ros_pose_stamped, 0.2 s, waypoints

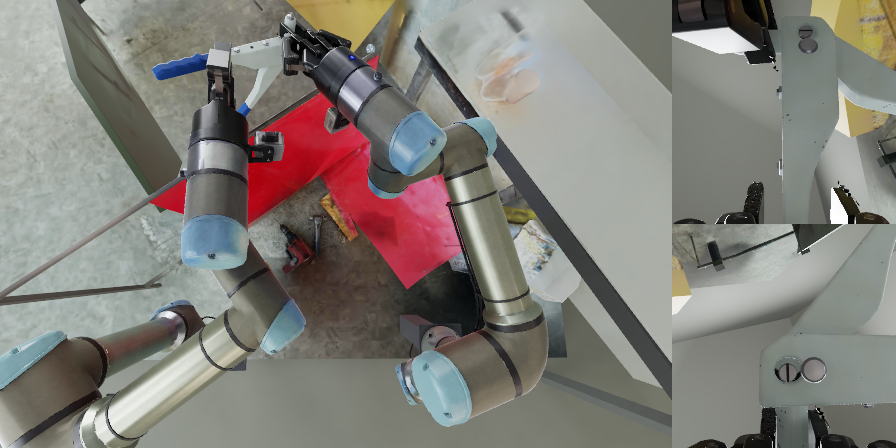R 683 79 1148, 76 62 -19, -54 77 35, 19. L 610 180 1163, 98 9 -19, -20 26 -94, 40. Camera 290 11 1568, 15 -2 -99, 0 -100 2
right_pose: {position: {x: 0.6831, y: 0.0790, z: 1.1481}, orientation: {x: -0.121, y: 0.762, z: 0.319, w: 0.551}}
right_gripper: {position: 0.0194}
left_pose: {position: {x: 0.6103, y: 0.1804, z: 1.1633}, orientation: {x: -0.492, y: 0.593, z: -0.360, w: 0.527}}
left_gripper: {position: 0.0403}

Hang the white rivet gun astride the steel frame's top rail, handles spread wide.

right_pose: {position: {x: 0.6830, y: 0.0790, z: 1.1482}, orientation: {x: -0.121, y: 0.761, z: 0.318, w: 0.551}}
right_gripper: {position: 0.0000}
left_pose: {position: {x: 0.6124, y: 0.1803, z: 1.1634}, orientation: {x: -0.491, y: 0.593, z: -0.360, w: 0.527}}
left_gripper: {position: 0.0400}
